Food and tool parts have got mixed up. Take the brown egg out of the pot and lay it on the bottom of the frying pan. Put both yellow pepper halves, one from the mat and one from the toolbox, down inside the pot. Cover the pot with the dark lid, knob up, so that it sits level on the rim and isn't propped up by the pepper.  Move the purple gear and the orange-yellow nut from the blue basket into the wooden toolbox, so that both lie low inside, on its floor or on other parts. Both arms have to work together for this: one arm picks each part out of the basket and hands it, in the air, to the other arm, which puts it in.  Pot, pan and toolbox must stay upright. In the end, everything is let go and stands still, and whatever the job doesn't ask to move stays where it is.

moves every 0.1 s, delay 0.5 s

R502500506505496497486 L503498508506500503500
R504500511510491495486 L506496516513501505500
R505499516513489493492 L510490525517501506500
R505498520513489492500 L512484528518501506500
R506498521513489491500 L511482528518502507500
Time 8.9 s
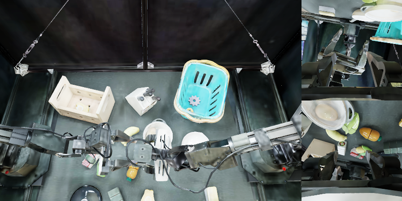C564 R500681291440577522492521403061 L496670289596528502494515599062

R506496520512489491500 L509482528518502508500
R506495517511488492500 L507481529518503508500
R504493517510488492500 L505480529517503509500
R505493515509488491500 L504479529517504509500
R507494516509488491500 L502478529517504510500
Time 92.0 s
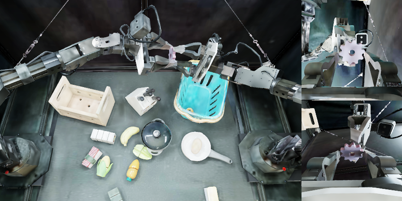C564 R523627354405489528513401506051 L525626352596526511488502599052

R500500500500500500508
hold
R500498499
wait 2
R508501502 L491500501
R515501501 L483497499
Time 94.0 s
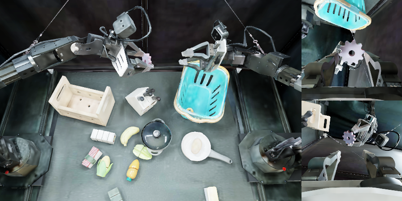C564 R530630353400499504500402480049 L504633351580555523466511593052

R506507500509492496500 L468524502495492512490
R507509499511492495500 L466526502495492513490
R508511499512491494500 L464528502495491515490
R507507500510492495500 L469523503496492512490
R507510500510492495500 L469524502495492513490
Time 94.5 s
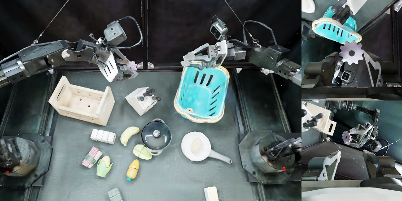C564 R532633353400507493496406467049 L492642350570567526456511589052

R508512498511491494500 L465527502494491514490
R507511499509493495500 L469524502495492513490
R507512499510492495500 L468524502495492513490
R508514499511491495500 L465527501494491515490
R507512499509493496500 L469523502495492513490
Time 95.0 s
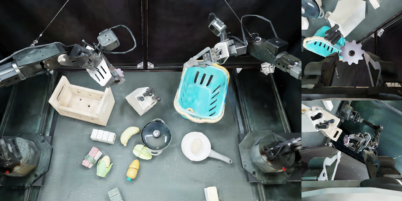C564 R535638352403517481494413451049 L480651350554580527444510582052

R507512500508494496500 L468525502496493511490
R507512499508493495500 L465529501496493511490
R507513499509493495500 L461531501495493511490
R505509500507495497500 L470522501496495508490
R506510499507495497500 L470522501496494509490
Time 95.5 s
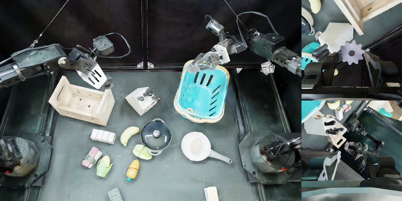C564 R538644350409529472495423437049 L468660349535590524433506574052

R507513498508494496500 L467525500496493511490
R507515498509493495500 L463529500495492513490
R508519497511491494500 L463531500493490516490
R509523496513489493500 L463533499492488518490
R509522495514487492500 L469530499491488520490
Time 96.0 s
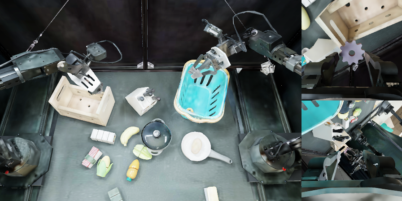C564 R541649350414539466498432427049 L456670350521595521426502568052

R507519495515487492500 L475526499491488521490
R506518495515487492500 L481530499493491516490
R506517496515488492500 L485535500495494511490
R503510497510492495500 L488526500497497507490
R503509498510492495500 L487529500498498505490
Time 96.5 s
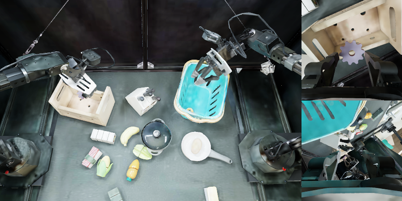C564 R545657349423552463503446416049 L443680349501599514418492557052

R504511497513490494500 L487534500499499503490
R502507497510492496500 L487527500499498503490
R502508496510492496500 L488524499499499503490
R505511496513490494500 L488524498499499503490
R506514495515488493500 L489525500
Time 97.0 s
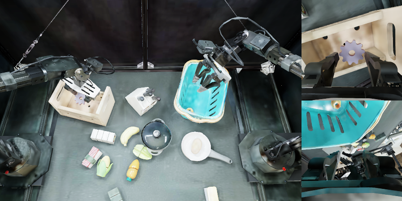C564 R549666347437568462514462409049 L438692349483598505415483550052

R506515492514488493500 L491521501499499501490
R505511494510492495500 L491515500
R504509495508494496500 L492509499
R504509495508494496500 L492506497
R504509494508494496500 L492505497499500503490
